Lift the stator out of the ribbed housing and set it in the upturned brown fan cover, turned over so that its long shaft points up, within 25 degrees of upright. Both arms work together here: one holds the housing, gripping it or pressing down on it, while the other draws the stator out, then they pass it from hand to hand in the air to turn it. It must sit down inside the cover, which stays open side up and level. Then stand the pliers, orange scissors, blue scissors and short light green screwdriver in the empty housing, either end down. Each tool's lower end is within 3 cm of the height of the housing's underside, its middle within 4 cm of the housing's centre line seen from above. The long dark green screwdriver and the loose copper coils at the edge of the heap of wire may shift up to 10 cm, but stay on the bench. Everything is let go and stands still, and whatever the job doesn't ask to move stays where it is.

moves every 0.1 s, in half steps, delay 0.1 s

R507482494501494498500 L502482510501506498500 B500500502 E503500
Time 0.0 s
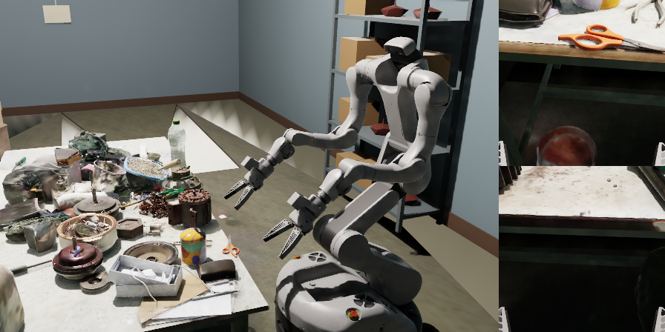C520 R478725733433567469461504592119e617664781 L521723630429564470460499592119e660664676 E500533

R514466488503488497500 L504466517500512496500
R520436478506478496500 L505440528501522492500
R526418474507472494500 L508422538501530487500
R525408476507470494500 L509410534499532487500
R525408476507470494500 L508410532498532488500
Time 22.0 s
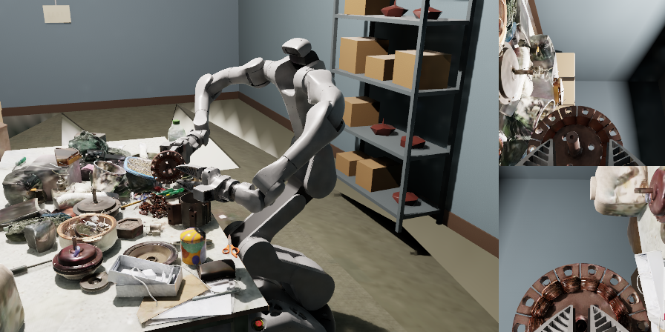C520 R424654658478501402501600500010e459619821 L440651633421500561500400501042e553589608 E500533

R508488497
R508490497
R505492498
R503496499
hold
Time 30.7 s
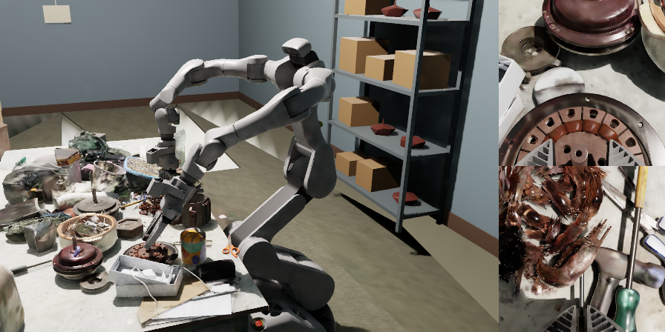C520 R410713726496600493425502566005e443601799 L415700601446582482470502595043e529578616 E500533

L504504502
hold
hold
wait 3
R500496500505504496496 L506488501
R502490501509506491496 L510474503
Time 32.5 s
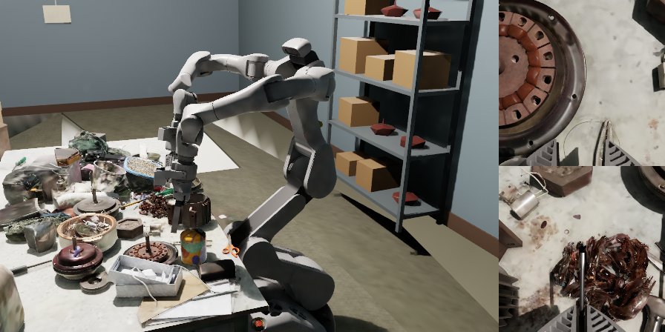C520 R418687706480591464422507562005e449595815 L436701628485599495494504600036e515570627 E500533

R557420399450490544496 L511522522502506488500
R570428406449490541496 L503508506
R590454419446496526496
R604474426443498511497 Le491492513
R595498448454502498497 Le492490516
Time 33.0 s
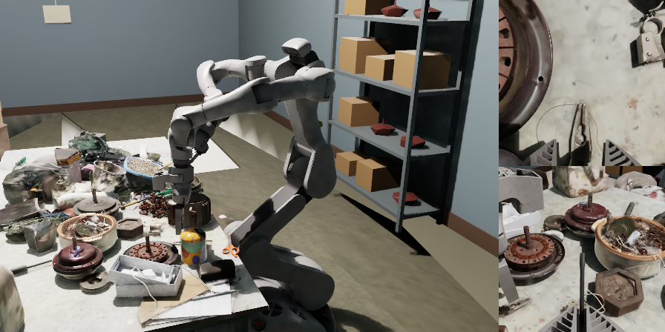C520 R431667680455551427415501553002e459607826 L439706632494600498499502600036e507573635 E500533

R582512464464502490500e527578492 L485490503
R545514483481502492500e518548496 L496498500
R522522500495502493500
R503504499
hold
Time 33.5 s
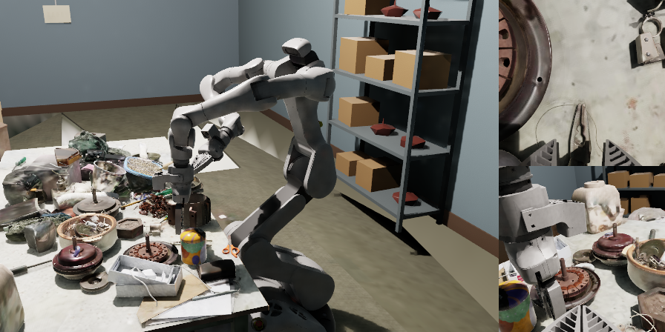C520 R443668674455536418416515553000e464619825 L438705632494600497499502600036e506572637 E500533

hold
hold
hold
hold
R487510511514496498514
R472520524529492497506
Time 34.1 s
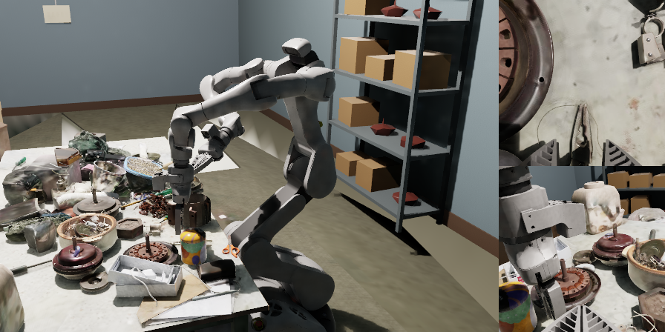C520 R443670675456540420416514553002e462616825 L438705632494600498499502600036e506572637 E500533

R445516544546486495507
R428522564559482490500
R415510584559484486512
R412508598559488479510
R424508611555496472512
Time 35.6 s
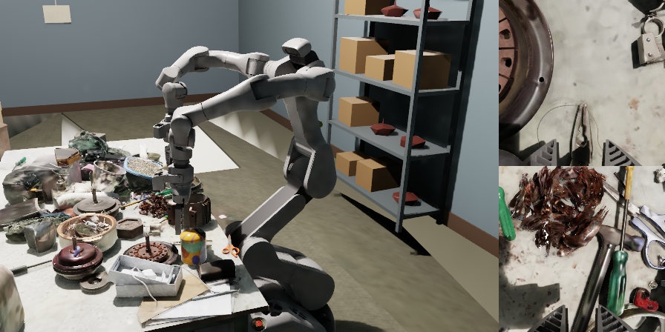C520 R418687730496600493425501567022e445588808 L438705632494600498499502600036e506572637 E500533

R503496499
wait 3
R503510481494502503500
R506520463485506508500
R504528428475502505500
R502532402469498499500e502526501
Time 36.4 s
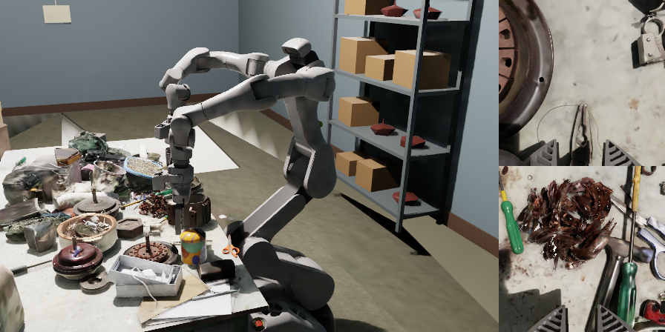C520 R418688724492599486426504567022e445590809 L438705632494600498499502600036e506572637 E500533

R494532391478488491495
R486526389490480485495
R483532390502476488500
R490544393512474490500
R499552398518476496500
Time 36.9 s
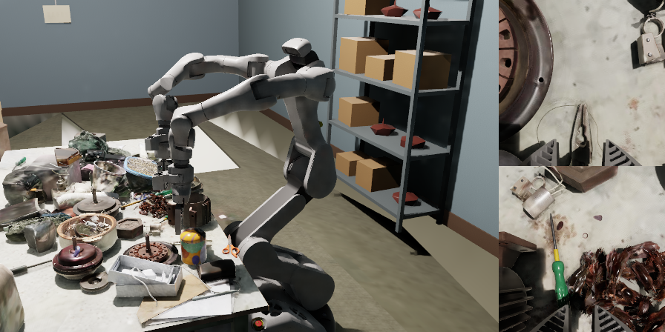C520 R415695697503596474419518556017e441594790 L438705632494600498499502600036e506572637 E500533

R506558402522478500500
R512548425519484503500
R518536448512490502500
R509522478506494501500
R506510492
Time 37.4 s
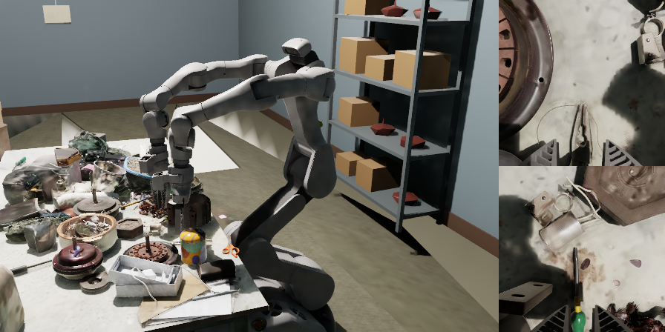C520 R415706678505599488412510546017e445599753 L438705632494600498499502600036e506572637 E500533

R501504503
R500504504
R500504504
R500504504
R501502503
hold
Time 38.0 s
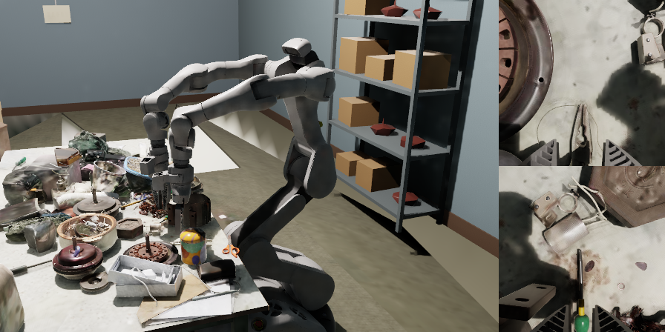C520 R415706678505599488412510546017e446600752 L438705632494600498499502600036e506572637 E500533

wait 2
R500512500498500499500
R502524501494498499500
R502542496493498501500
R503552495
R505542494
R505528491
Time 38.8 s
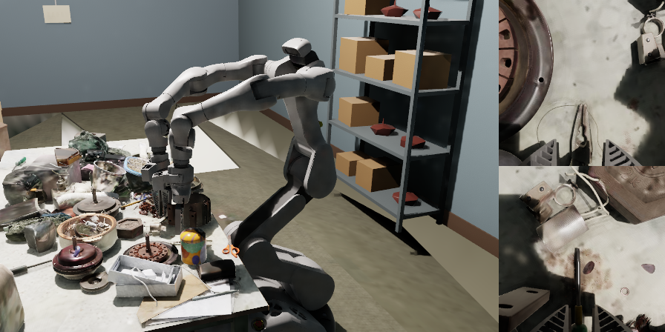C520 R416715678505599486411511545017e446603754 L438705632494600498499502600036e506572637 E500533

R501516494e503496495
R500510496e499492497
R500500500500500500500 B500500500
R500500500
R499496497
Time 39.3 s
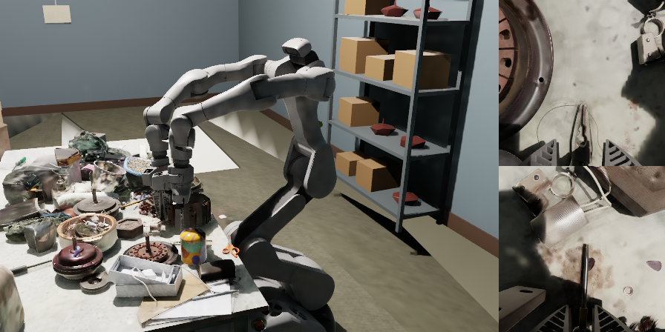C520 R416718679506599487411511545017e447605753 L438705632494600498499502600036e506572637 E500533

R499496497
R499496497
R497496496
R496496495500502500500
R494496495499504502500
R495498493501504503500
R498500490500506500500
R502500492501504498483
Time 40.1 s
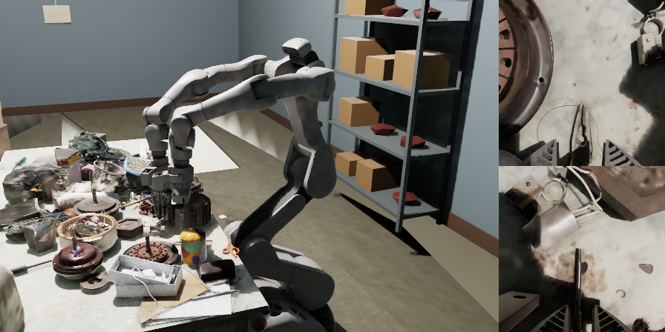C520 R414717678504599487412509547017e447605752 L438705632494600498499502600036e506572637 E500533

R504500497501502498483
R503500499500500500495e497492501
R502502501500500500495e495492504
R501498498500498500495
hold
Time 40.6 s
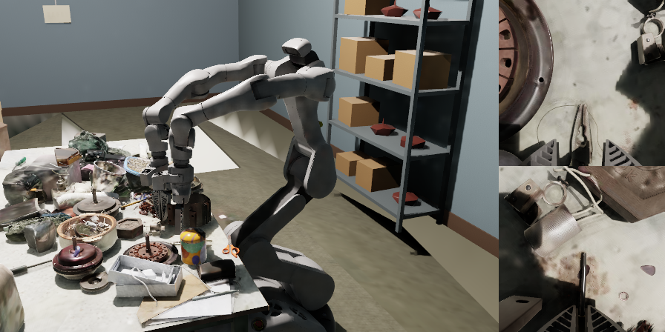C520 R415718678504599487413510548006e448605751 L438705632493600498499502600036e506572637 E500533

hold
hold
hold
R500492500
R498486499
R499460497
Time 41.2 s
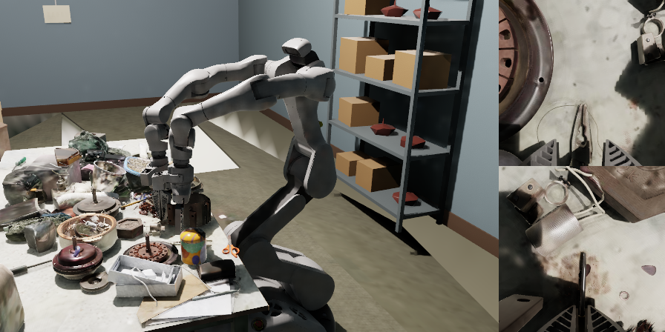C520 R414717678504599488413510548005e447604751 L438705632493600498499502600036e506572637 E500533

R502440496
R496430495494500503495
R493432496487500507495
R489436494477498510495e462454607
R489438492469496516495e469462628
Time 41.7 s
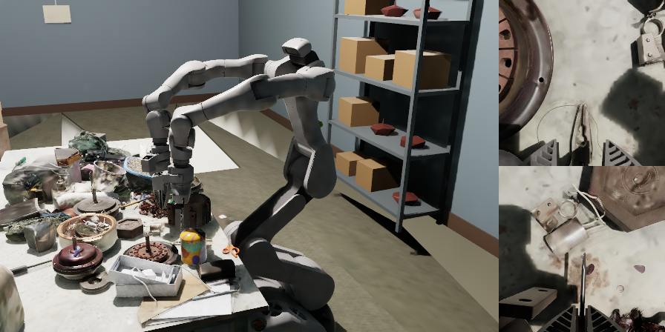C520 R415704677502598482412510546005e443597761 L438705632493600498499502600036e506572637 E500533

R491430491463494519495
R499422488459494522495
R512416490456494524495
R525410491453494525495
R547410493448498527495
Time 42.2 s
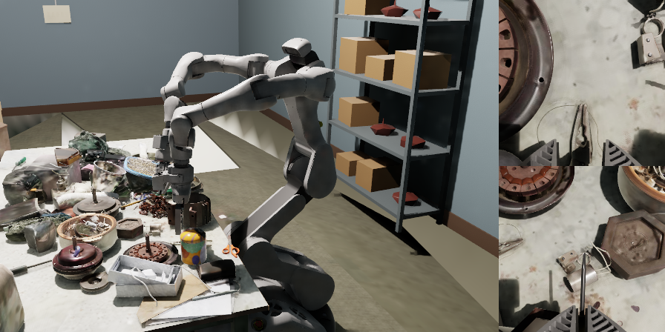C520 R417683673485583447407506536005e443595798 L438705632493600498499502600036e506572637 E500533

R562414494446500526495
R583436501445508519495
R585452506444516516495e589580601
R587478511448522509495e578586566
R585504519453528500496
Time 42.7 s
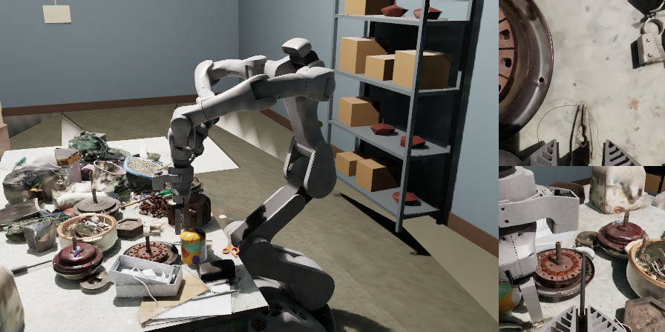C520 R433665672463543417409502541005e458608824 L438705632493600498499502600036e506572637 E500533

R569514516463524497496
R559516508473518495496
R529514504487510495496
R515512501496502495496
hold
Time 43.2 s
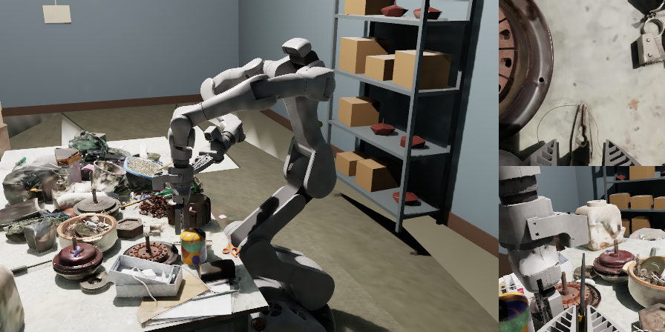C520 R443667674453526416415512551005e465622826 L438705632494600498499502600036e506572637 E500533

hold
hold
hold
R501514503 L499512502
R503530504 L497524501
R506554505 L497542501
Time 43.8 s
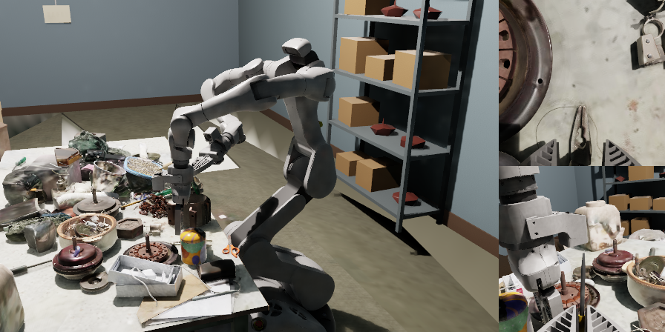C520 R443669674452526416415512552005e466624825 L437707633493600498499502600036e505573638 E500533

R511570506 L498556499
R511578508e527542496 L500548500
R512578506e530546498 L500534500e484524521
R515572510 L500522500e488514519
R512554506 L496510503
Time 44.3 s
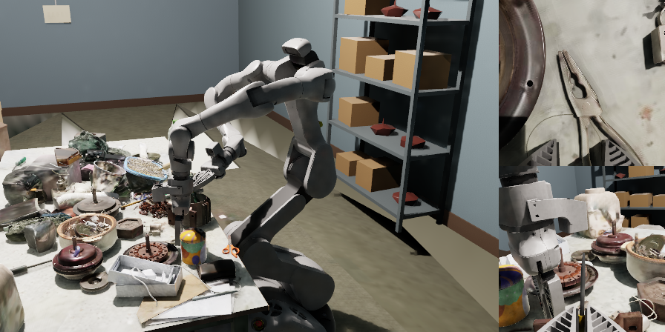C520 R445687676453526416415512552005e470631824 L437717632494600497499502600036e503579641 E500533

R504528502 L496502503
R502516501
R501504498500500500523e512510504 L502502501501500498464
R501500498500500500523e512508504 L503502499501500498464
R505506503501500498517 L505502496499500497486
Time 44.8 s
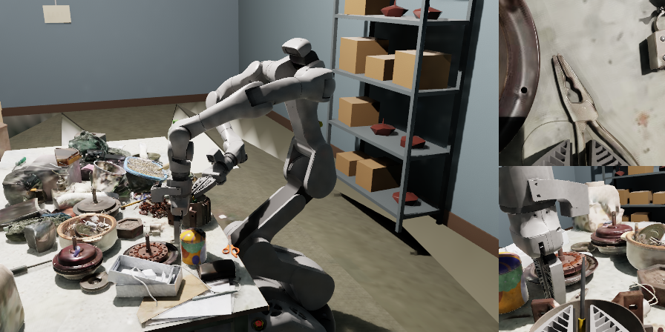C520 R445691676452526416415513552024e472634823 L436716633493600498499502600006e502579642 E500533

L505502498498500499494
L504502500498500499494
L502502501501500498494
hold
hold
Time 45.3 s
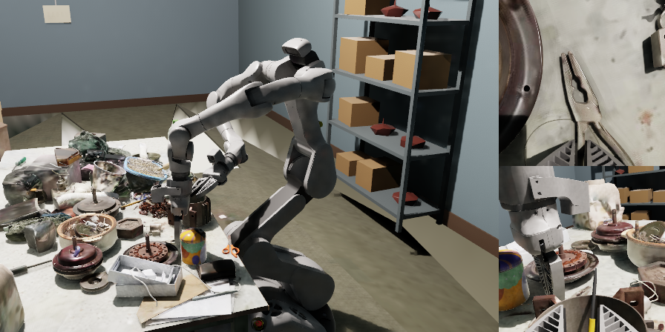C520 R446691676453526416415513552026e473634824 L436716632494600497499503600006e502579642 E500533

hold
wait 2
R506494510 L502502501500500500514
R511488522 L502502501500500500510
R509482534506498501500 L502492501500500500508
R502476544512498499500 L497482501
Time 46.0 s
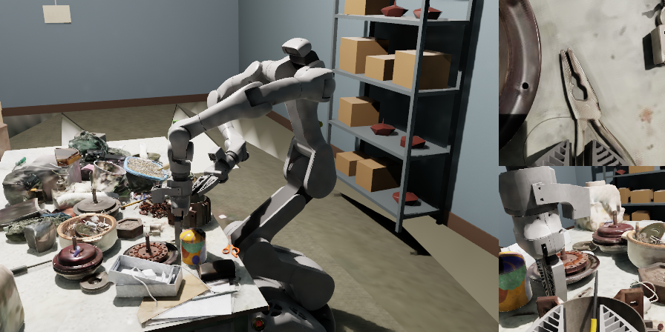C520 R448689680453528416415513551026e473629827 L437717633494600497499503600015e502579642 E500533

R454474541531490496508 L487472500500490504500
R410482539550484495508e477394540 L478468500501480507500
R376472543557482498513 L462472500502466513513
R376484555561482496510 L450476501502456517513
R373488566561482496515 L456484497500462513511
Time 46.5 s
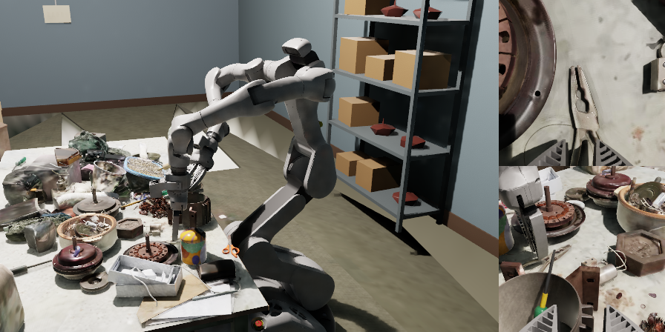C520 R434689690467561428410502543038e468612833 L432711633489599497481501598024e504577639 E500533

R370498576559482495512 L470488498500472509505
R381510585554482492516 L483494502502486505500
R394520591550484490512 L491496500501496503500
R400530597546484490511 L495496502
R409536597541482490507e460492434 L495496502
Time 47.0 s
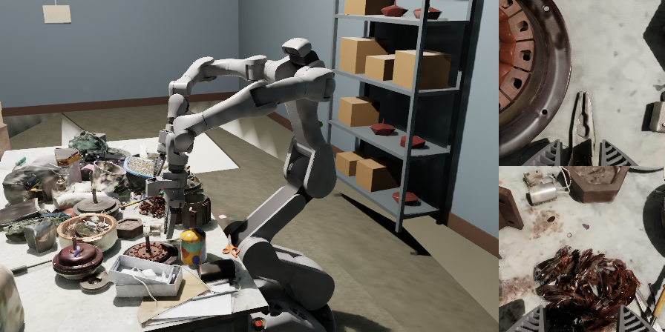C520 R405695715486593465403494523062e451601816 L428710633485599494465500594031e506577637 E500533

R418542597538480488500e467492438 L495496502
R428550595535478485500 L495496502
R433532569526478489500 L497498501
R438516540517480493500
R465506515508490497500
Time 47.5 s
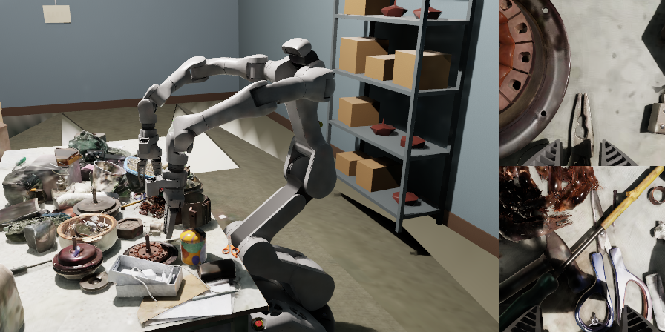C520 R389707738502600492400502504065e444598804 L427709633485599495465500594031e506577637 E500533

R482496500
R493496496
R492496498
R492496498
R493496501
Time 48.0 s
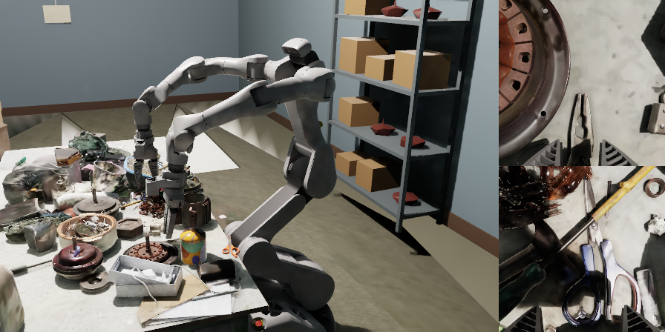C520 R388707738502600493400502503065e443598800 L427709633484599495465500594031e506577637 E500533

R496498500
hold
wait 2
R497510501 L497506501
R496520500499498502500 L496514500500498500500
R498538499500496500500 L496526500
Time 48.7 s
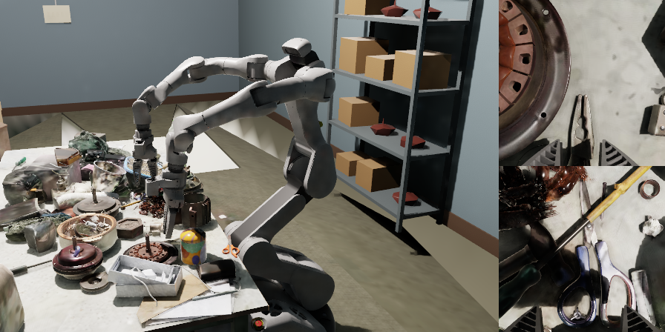C520 R387707737501600492400501503065e443598800 L427710633484599494464500593031e505577637 E500533

R500550500501494498500 L496534500502498501500
R502546501 L498530499
R504534500 L499524497
R504526500 L499516497
R504520497 L503514499
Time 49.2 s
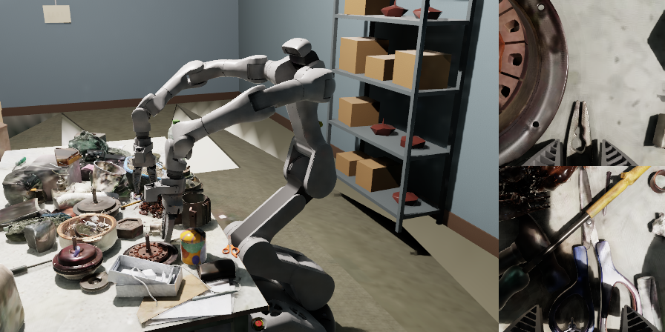C520 R386716737501600493400501500065e443602798 L425715633483598495463498593031e504581639 E500533

R504516497 L504510500
R504512497 L504506497
R504506497 L504504497
R502504496 L504504497
R502502496500500500460 L505504498498500499469
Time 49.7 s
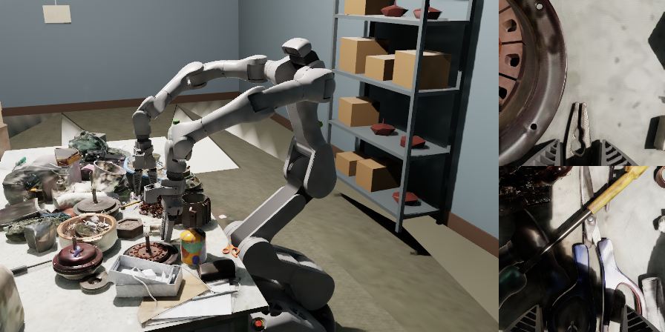C520 R386718738501600493400501500065e443604797 L425716633483598495463498593031e503582639 E500533

R504502497500500500460 L503504499498500499469
R504502497500500500460 L503502499500500500480
R504502500500500500460 L503502499501500498480
R503502499500500500460 L503502499501500498480
hold
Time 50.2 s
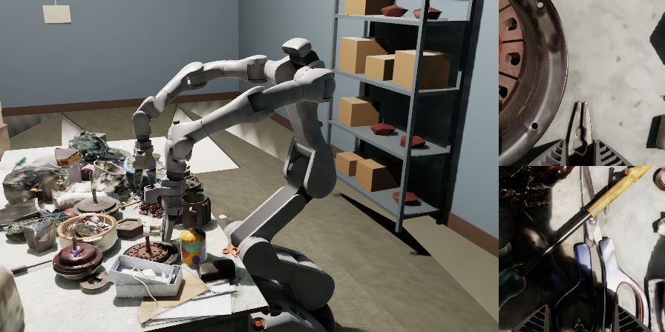C520 R386718737501600493400501499051e443604797 L425716632484599495463499593021e503582639 E500533

hold
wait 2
R501492503504504500490 L502494501
R502484505509508500490 L502486501
R500472504517518502490 L500456500
R497462501521526502490 L496428498499500502490
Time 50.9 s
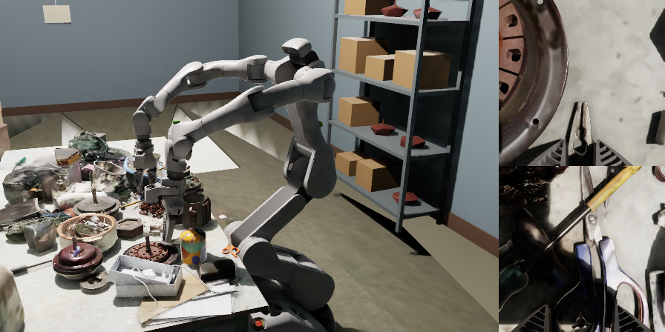C520 R387716739501600500400501507051e442603792 L427714633485599495463499593021e506579637 E500533

R492460498523530508490 L490418497494504512490
R491464495526530511490 L488420498491508522490
R495470497526524518490 L486414497489512535490e594450416
R500476496526518523490 L488410498485514542490e611464413
R504480502529504526490 L492394519490514549490
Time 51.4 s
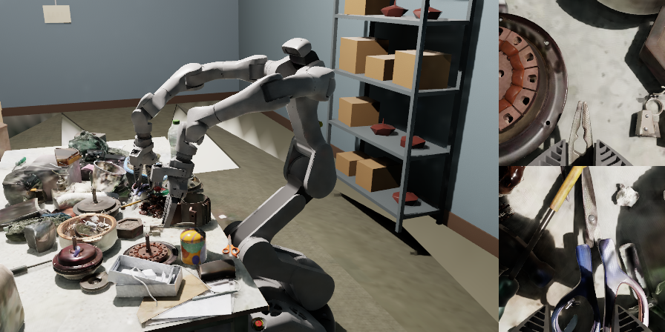C520 R387709740494598520405488528051e441601777 L426697633468594489471502596021e519569625 E500533

R479460496531494536490e501428417 L495380536495514554490
R474436493526492532490e503424434 L505382555503510554490
R474420493521490529490e504424450 L511388569512508551490
R477408479503484515490 L525410581517506554490
R491414479493478501490 L535428588520506556490e616584473
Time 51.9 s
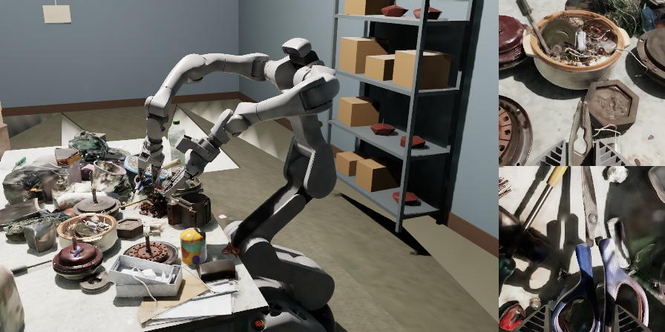C520 R387699741475589537408466518050e441585769 L427669649425566496486491599021e550573610 E500533

R506426471481460492490 L547460588522506552490
R520440457473442486490e508380615 L551486574520506549490
R533444445468432483490e522388627 L555504567517510550490
R531436433466428487490 L556512565516514551490
R538440436468430488490 L548524546512512538490
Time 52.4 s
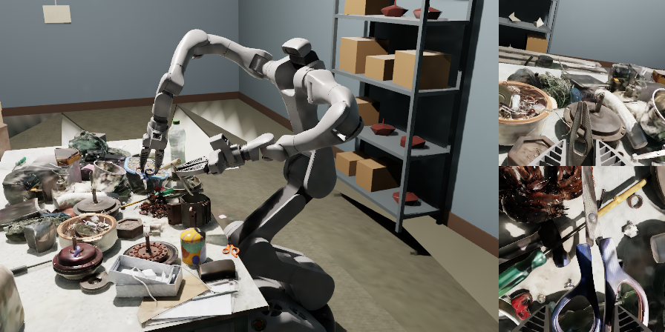C520 R392687733474596510405476481050e442565787 L437661667404526510504476597021e566593607 E500533

R541442438469430490490 L537526537508510527490
R532450447474442493490 L517512520503504515490
R526460459479456496490e525508565 L505504507
R511476479489478499490e513512536 L497494501
R506490492496494498490 L496490498
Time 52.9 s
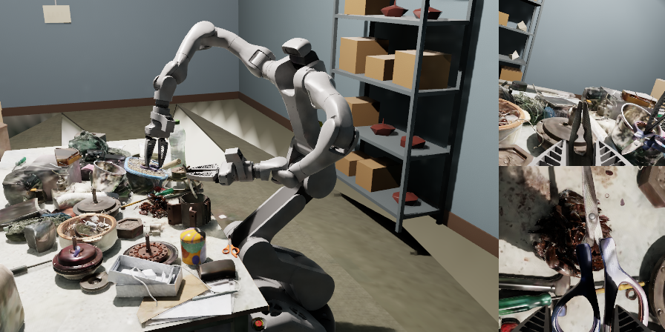C520 R400677721484597480422475442050e449559809 L443666674402510516513472595021e561606609 E500533

R500494496 L496490498
R498496499 L495490497
R496496498 L496494498
R496496498 L499496497
R498498499
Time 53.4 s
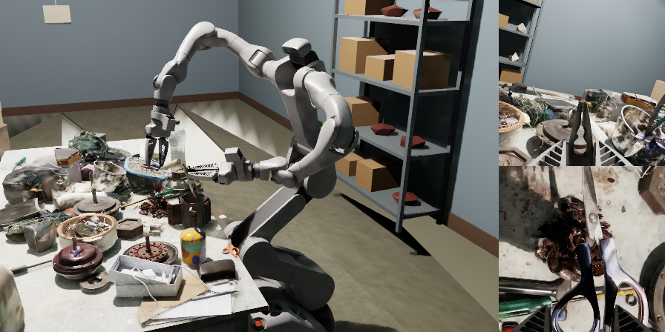C520 R401677721485597479423475441050e450560810 L443665673402509516513473595021e561606609 E500533

Le491496500
Le491496500
L497498501
hold
hold
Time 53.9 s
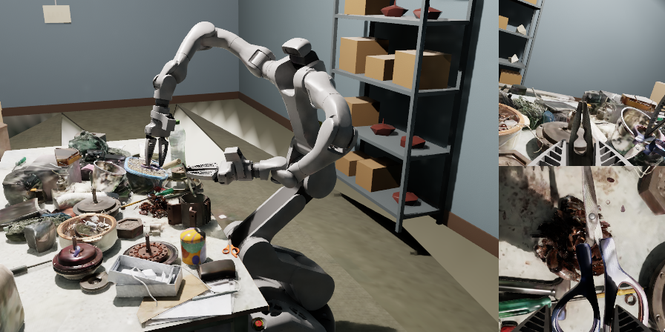C520 R401677721484596479423475441050e450560810 L443664673402509516513473595021e560606609 E500533

hold
hold
hold
hold
L502514501
L504528502
